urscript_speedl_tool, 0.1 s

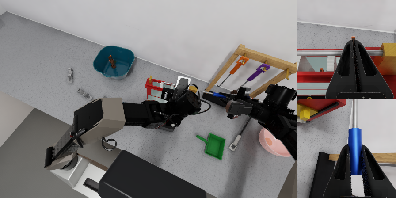R 297 517 256, -55 50 67, 18 -71 68, 15. L 131 503 298, 27 33 90, 96 -1 -28, 4. Camera 727, 0 91 42, 100 0 0

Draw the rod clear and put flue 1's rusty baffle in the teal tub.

speedl(in_tool([-0.075, -0.001, -0.073, 0.00, 0.00, 0.00]), a=5) # right
rq_move(255) # right
speedl(in_tool([0.000, 0.000, 0.000, 0.00, 0.00, 0.00]), a=5) # left
rq_move(255) # left
